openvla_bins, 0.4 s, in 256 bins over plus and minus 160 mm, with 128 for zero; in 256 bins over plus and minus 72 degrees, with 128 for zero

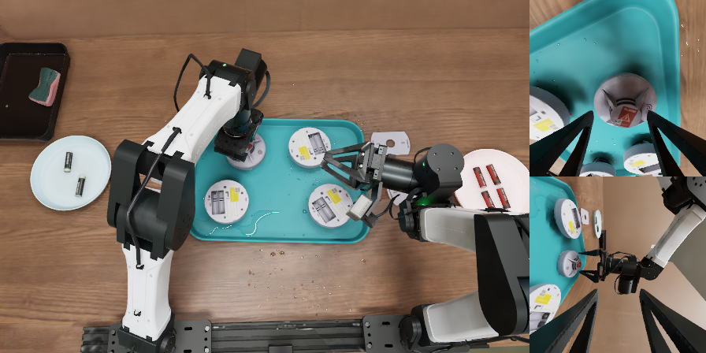R 117 -29 670, -97 -24 10, -4 -22 -98, 54. L -52 -72 822, 2 34 94, 36 -88 31, 68. Camera 809, -1 -33 -94

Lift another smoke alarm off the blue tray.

128 128 128 128 128 128 150 128 128 128 128 128 128 190
